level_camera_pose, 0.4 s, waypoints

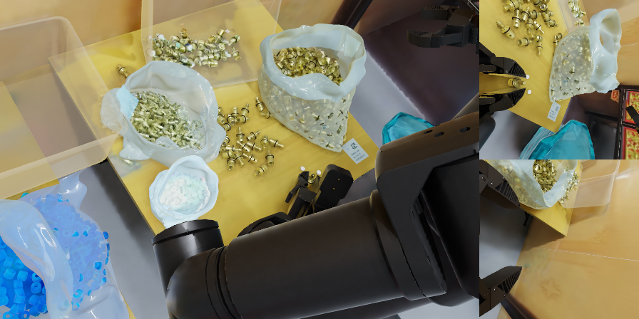R 609 693 825, -68 56 47, 56 -1 83, 94. L 382 836 439, 27 52 81, 95 -1 -31, 19. Camera 884, 22 85 48, 97 -25 0
R652673456432556547556499583094 L595709360527552581595499469019

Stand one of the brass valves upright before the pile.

L599712358533539586593500464006
